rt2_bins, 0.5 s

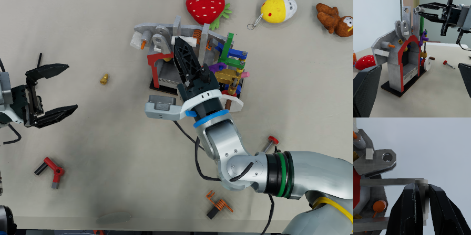R 366 -46 249, 91 39 15, -18 2 98, 14. L 326 156 181, 32 -94 12, -95 -32 1, 81. Camera 80 -42 663, 36 0 -93, 0 -100 0

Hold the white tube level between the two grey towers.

0 130 127 127 128 128 128 255 128 128 128 128 128 128 0
